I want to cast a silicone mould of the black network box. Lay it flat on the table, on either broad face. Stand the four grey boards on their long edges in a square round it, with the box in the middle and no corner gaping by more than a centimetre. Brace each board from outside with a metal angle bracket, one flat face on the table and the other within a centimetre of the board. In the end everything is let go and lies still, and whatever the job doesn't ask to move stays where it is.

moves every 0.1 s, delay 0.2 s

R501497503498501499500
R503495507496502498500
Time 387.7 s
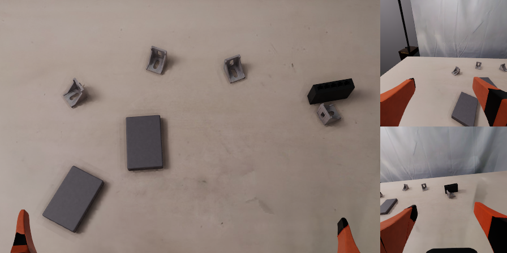C568 R574679283491525596599510507100 L428675285495515599600498505100

R504496512492502496500
R504496517490502495500
R503500522488501495500
R504502526487501494500
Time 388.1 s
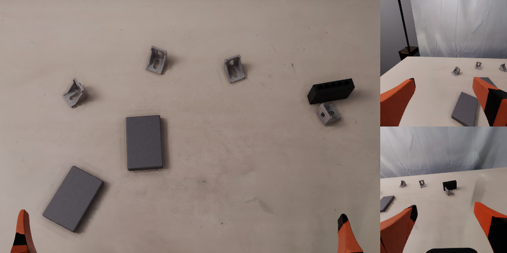C568 R575679285493533594600508505100 L428675285495515599600498505100

R504505530488501493500
R504507532489500493500
R504509533491500493500
R504509534492500493500
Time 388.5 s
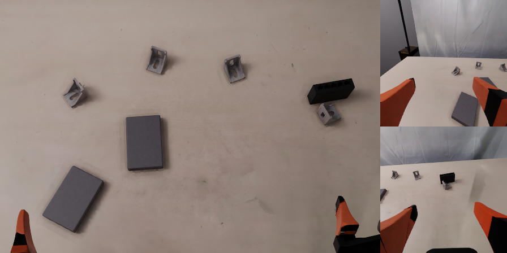C568 R575683294496551586600503503100 L428675285495515599600498505100

R504509535493499494500
R503510535494499495500
R503510535496499496500
R503511535497498497500
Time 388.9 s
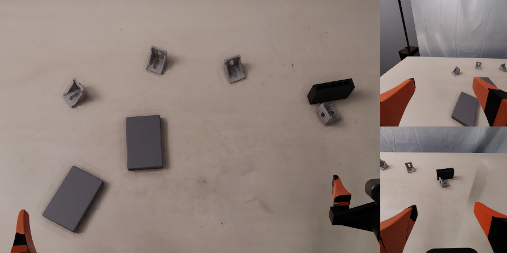C568 R576687303498560580600497504100 L428675285495515599600498505100

R503511535498498498500
R503511535499497498500
R503512534499497500500
R502512535500496500500
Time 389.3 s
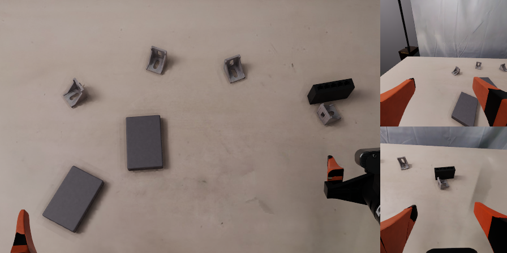C568 R577692313499565576600495506100 L428675285495515599600498505100

R501512535500496501500
R501513534501496501500
R501512534501496502500
R501513533502496502500
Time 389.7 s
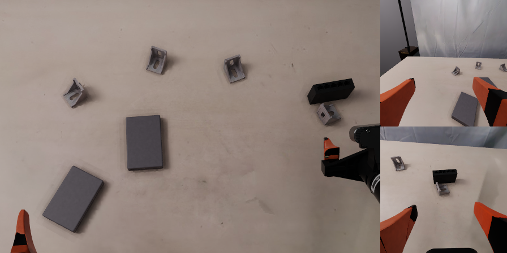C568 R578697324496567574599495509100 L428675285495515599600498505100

R501512532502496503500
R501511529503496503500
R501508523502497502500
R500507519502497502500
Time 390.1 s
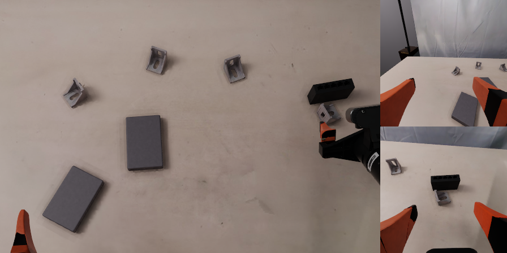C568 R578702334492567574599497513100 L428675285495515599600498505100

R501505516502498502500
R501505515502498501500
R501504513502498501500
R501503511
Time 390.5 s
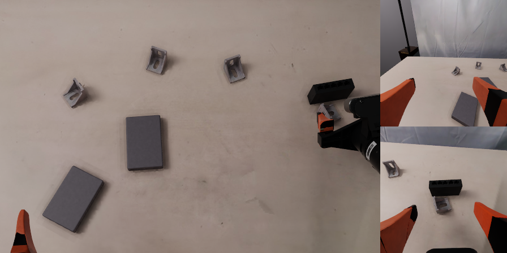C568 R578706340489566574599499516100 L428675285495515599600498505100

R501501508
R500502507
R500503508501498500500
R500504508
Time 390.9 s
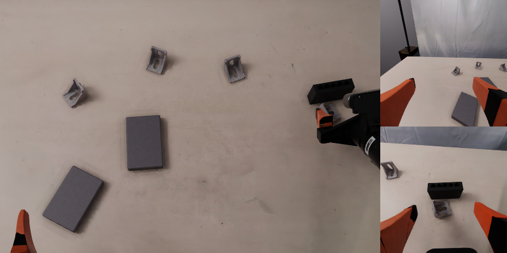C568 R578707342488565575599500516100 L428675285495515599600498505100

R500502506
R500500504
R501499503
R501499503
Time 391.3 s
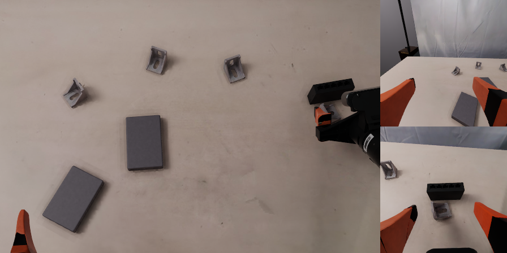C568 R578708343487566574598500517100 L428675285495515599600498505100

R501499503
R500499502
hold
hold
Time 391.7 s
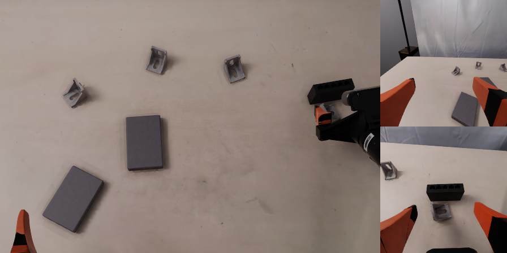C568 R578708344487565575598500518100 L428675285495515599600498505100

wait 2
R498504507501500501500 L502499502496501500500
R495509513 L505498505492502500500
R493515521 L508497510487504500500
R493518525 L511496514484506500500
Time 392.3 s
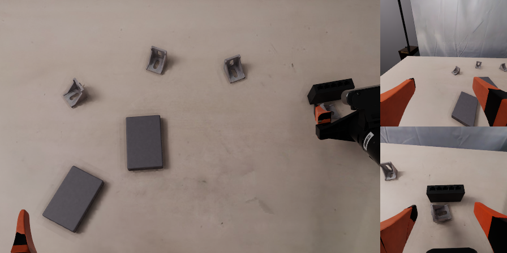C568 R578709345486565575598500518100 L428675285495517598600498505100

R493517525 L513498516483506499500
R494516523 L513500516484506499500
R495511515 L513502516485506499500
R496506510 L513503517486505499500
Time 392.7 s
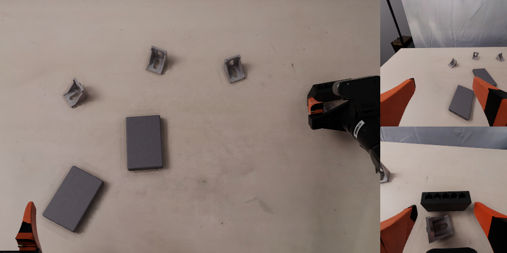C568 R576715353486564575598500518100 L431675289500534594600500500100

R498502504 L514503519486505500500
R500500501 L514504520486505500500
L514504520487505501500
L513505520487505501500
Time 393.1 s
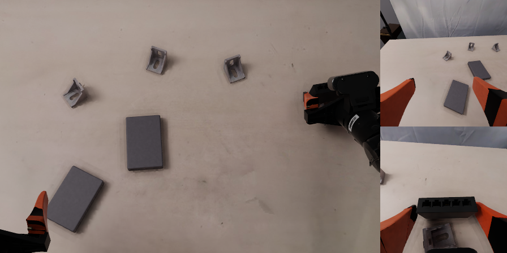C568 R576717356486564575598500519100 L435676294506549587600499493100

R500500500500501500460 L514505520488504501500
R500500500500501500460 L514505520489505501500
R500500499500500500460 L515506520490504500500
R500501499500500500460 L514506520490504501500
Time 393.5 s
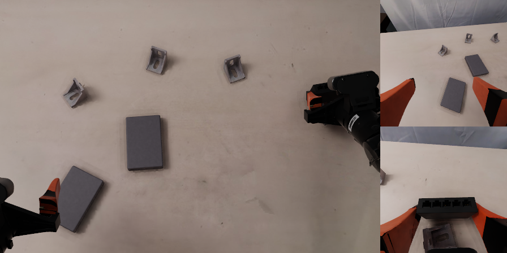C568 R576717356486564575598500518084 L439678300510561579599500488100

R499496499500500500460 L515506520490504501494
R498491499500500499460 L514506520491504501494
R498482499 L514507520492503501494
R498474500502500499490 L514507520492503501500
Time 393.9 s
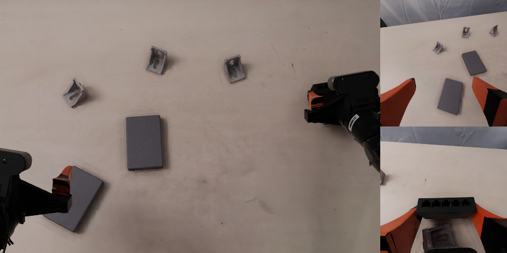C568 R576717356486564576598500518082 L443680306512569571599500483097

R496464499504503502490 L515507520492503500495
R494457497505505504490 L514507519493503500500
R494467496503505504490 L510504513495502500500
R490469492501508507490 L511505513495502500500
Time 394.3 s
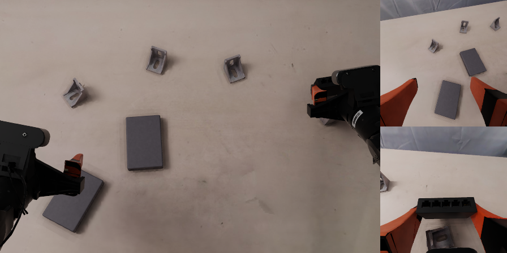C568 R575707357487561578599500516082 L447683313513576563598500480090

R485469488498511511490 L512506514495502501500
R487474488498510510490 L510505513496502500500
R485478486496511513490 L511505514496502500493
R484483482494512514490 L512506516496502501493
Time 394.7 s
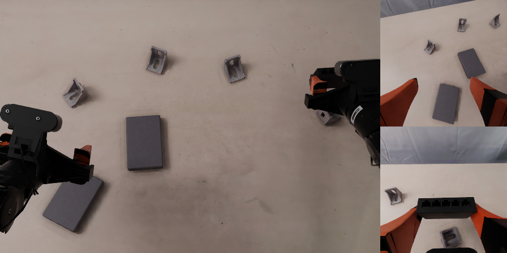C568 R572699355489559580599507508082 L450684317514579560597500477090

R482487479491514517490 L514507519495503501492
R480489478490514518490 L514508520495503501495
R480490480490514519490 L514508519495502501494
R480489482490513519490 L515508519495503501500
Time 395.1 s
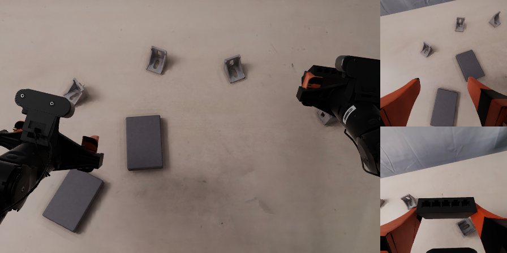C568 R566693350490563577597524493082 L454687323514582555597500475080

R480491481490513519490 L515508519496502501494
R480492481490512518490 L514508519496502500500
R480494481489511518490 L514508519496502500494
R480495481488511518490 L514509519496502501500
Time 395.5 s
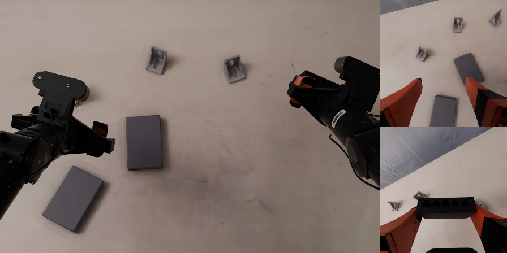C568 R560691344488569572589539477082 L457689328515584552596500472075

R480496480487511518490 L515509519497503501495
R480497480487510518490 L515509519497502500500
R480498480487510517490 L515508519497502500495
R480499480486510517490 L515508519497502500500
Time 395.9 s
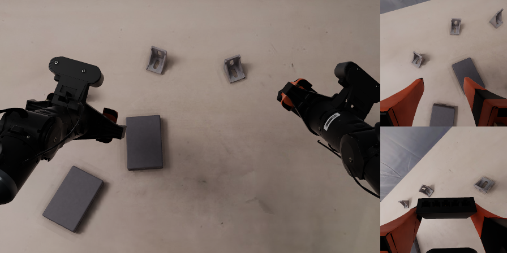C568 R554691338484575564576551460082 L461691334515586549595500470069

R480499480486510517490 L515508519497502500495
R480499480485509517490 L515509518498502500500
R480503480484509517490 L515509518498502500500
R480507480483509516490 L516509518498502500500
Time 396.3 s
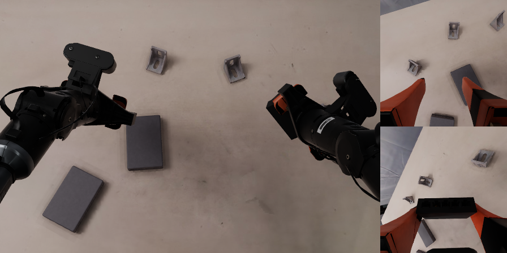C568 R549693332477581554561556443082 L465694341515587546595500468063

R480507480482509515490 L516509519498502500500
R481507480482509515490 L516509519
R483507480481509515490 L515509518498502500495
R484507481481509515490 L515509518498502500495
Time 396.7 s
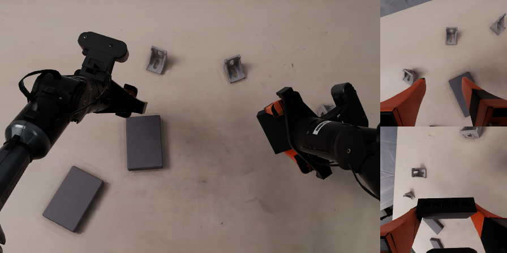C568 R543695326467585541542553426082 L470697348516588545594500466063

R484507481481509515490 L515509518
R484507481481509515490 L515509518499502499500
R484510478479509514490 L515509518
R484513475478509513490 L515509518499502499500
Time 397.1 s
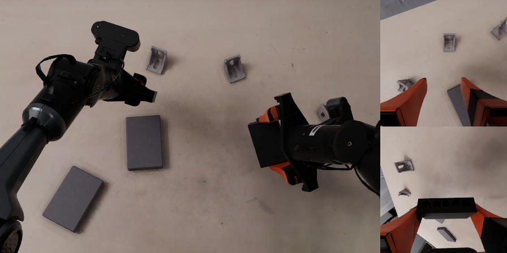C568 R538697321459586531528544415082 L473699353516588544594500465059

R484513475477509513490 L516509518
R484513476477508513490 L516510517500502500500
R484512477477508513490 L516510517
R485511478479508513490 L515509516500502499500
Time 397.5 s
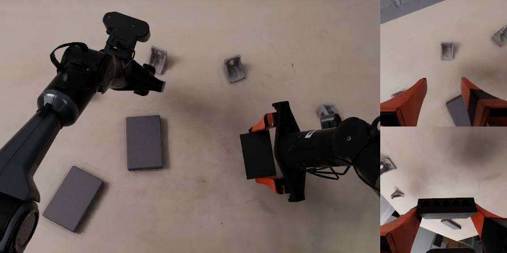C568 R534700316450584519513529405082 L477702360517588543593500463059

R489508482484506510490 L511506512
R491507484486504508490 L509506510
R492506486488503506490 L509505509
R492507486488503506490 L509505508
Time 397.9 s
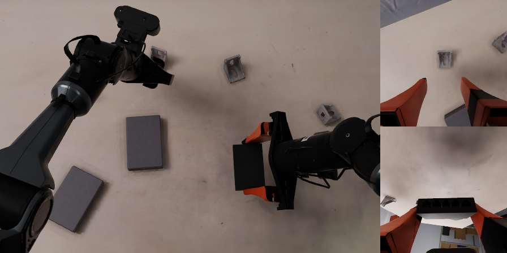C568 R530704311441580509502512401082 L481705365518588544592500461059

R493506487489503506490 L509505507500501499500
R494504488491502505490 L507504504
R496504492493501504490 L506503505
R496505494495500503490 L506502507501500499500
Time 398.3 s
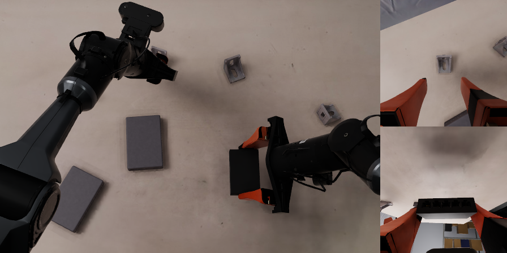C568 R528706310438578505498505400082 L482706367518588544592500461059

R497506495496500502490 L506502509
R497504495497499502490 L505502506
R498502495497499502490 L504502503
R498501495497499502490 L503501501
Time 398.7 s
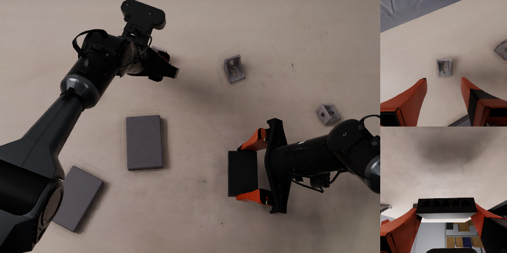C568 R528707309437577504497502400082 L483707370519588545592501461059

R498501495497499502490 L503501500
R498500495497499501490 L503501500
R498499495 L503501500
R498499495 L502501500
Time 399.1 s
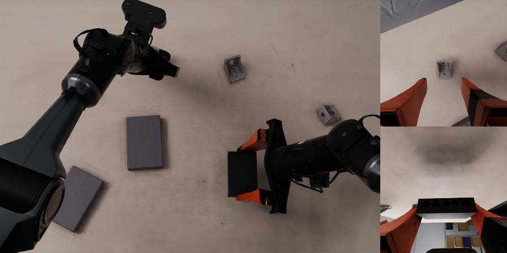C568 R528708309437577503497502400082 L483707370519587545592501461059

R498499496 L502501499
R499500498
hold
hold
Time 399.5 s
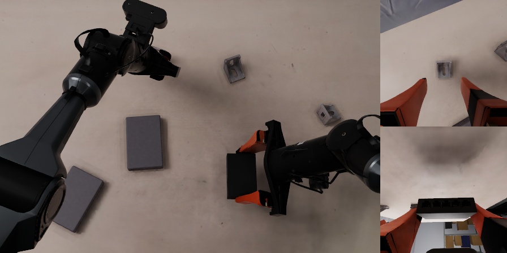C568 R527708308436577501498500400082 L483708370519588545592501460059

hold
hold
R501508502502501500490 L502505507502499499500
R502516503 L505511513503498499500
R503525504502502499490 L508519519504498499500
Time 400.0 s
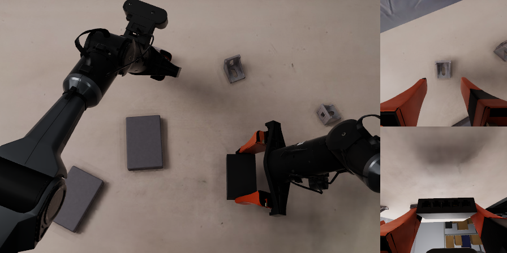C568 R527708308436577501498499400082 L484708370519588544592500461059

R504531504502502498490 L509525522503499500500
R504530503502502498490 L507524521
R503527502 L505522518
R502518501 L503513513
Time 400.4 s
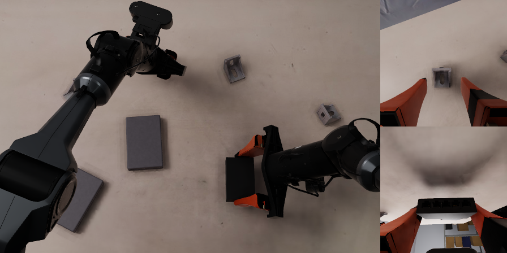C568 R527715309436577502497500400082 L486715375519587546593500462059

R502512501 L501507509
R501506499500501500490 L500502504
R500502498500500501490 L500500500500500500500
R500501498
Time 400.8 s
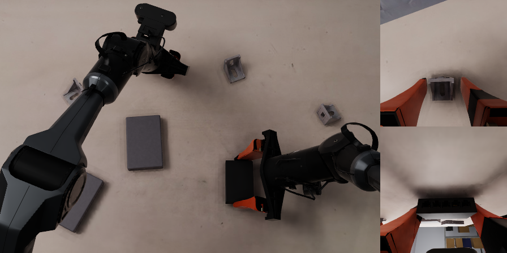C568 R527720309436577502497501400082 L487721378519587546593500462059

R500501498
R500501497 L499499501500500501460
R501501497 L499499501500501501460
R501501497 L499499501500500500460
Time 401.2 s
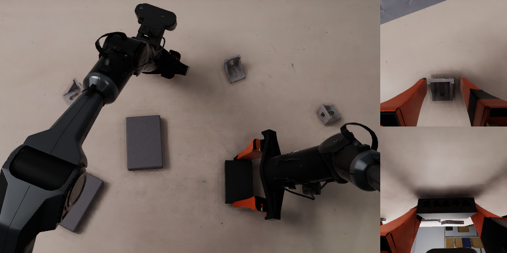C568 R527720309436577503497501400082 L487721378519587546593500462052

R501501498 L499500500501500500467
L499499501501500500467
L500500501501501500467
R500500500500500500518
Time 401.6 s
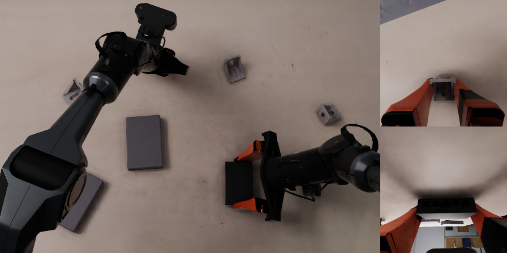C568 R527721308436576502497501400082 L487721378519587546592500462035

R500500500500500500518
R500500500500500500515
hold
hold
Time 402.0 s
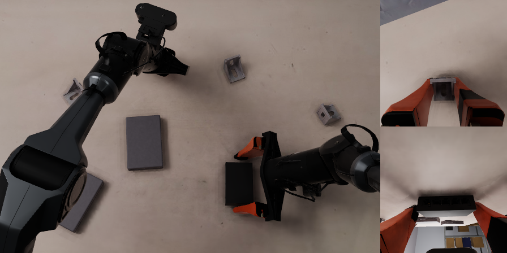C568 R527721308435576502497501400097 L488721378519587546592500462035

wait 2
R501495500 L500492499500499500490
R502491499 L499485500
R505481502501500500500 L501478497500500500490
R508474505503499499500 L503471495500502500490
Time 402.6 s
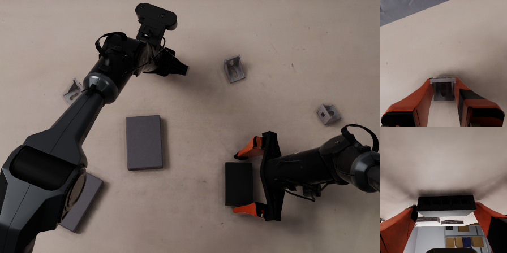C568 R527720308435576503497501400098 L488721378519587546592500461035

R516473511504496496500 L506471485499507501490
R522474517505493492500 L508476474497512502490
R525479520505492489500 L511483467496516503490
R526484520506491487500 L512487464496517503490
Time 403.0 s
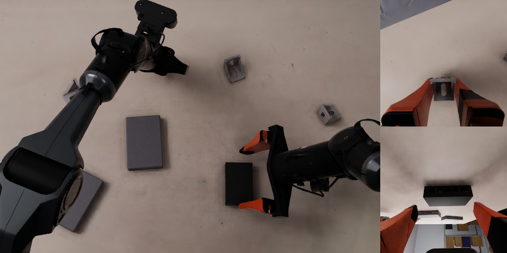C568 R530714310436577503499502400098 L488715375520588543591500458035

R524490518505491486500 L512489465496517502490
R523494518504492486500 L512488466497517501490
R521495517504492485494 L512488467498517501490
R519495517504492485494 L512489467498517500490
